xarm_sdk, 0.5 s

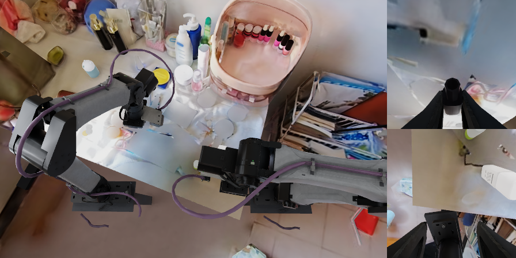R 41 -114 157, 0 0 -100, 99 -16 0, 53. L 255 210 49, 0 18 -98, -100 6 1, 18. Camera -39 -5 796, 33 0 -94, 1 -100 0
right.set_servo_cartesian([40.9, -113.6, 157.5, 179.8, -0.1, 81.0])
right.set_gripper_position(507)
left.set_servo_cartesian([254.9, 209.8, 48.8, 179.5, 10.4, -93.6])
left.set_gripper_position(174)

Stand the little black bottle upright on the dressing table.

right.set_servo_cartesian([41.0, -113.6, 157.5, 179.8, -0.2, 81.1])
right.set_gripper_position(518)
left.set_servo_cartesian([253.6, 119.9, 79.8, 181.6, -28.5, -89.1])
left.set_gripper_position(5)
